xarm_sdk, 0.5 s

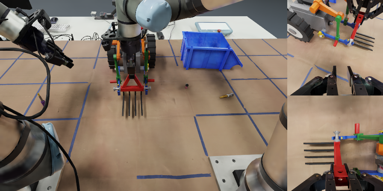R 417 13 151, 1 1 -100, 100 0 1, 24. L 414 243 212, 21 -57 -79, -92 -38 3, 25. Camera -127 -1 562, 71 -5 -70, -5 -100 1
right.set_servo_cartesian([416.9, 13.2, 150.9, 179.3, -0.6, 89.8])
right.set_gripper_position(233)
left.set_servo_cartesian([414.1, 243.5, 212.0, 178.0, -37.4, -66.4])
left.set_gripper_position(238)

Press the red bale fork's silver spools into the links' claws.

right.set_servo_cartesian([419.2, 12.2, 133.4, 179.5, -0.4, 89.7])
right.set_gripper_position(0)
left.set_servo_cartesian([413.9, 243.4, 211.7, 178.0, -37.4, -66.4])
left.set_gripper_position(237)
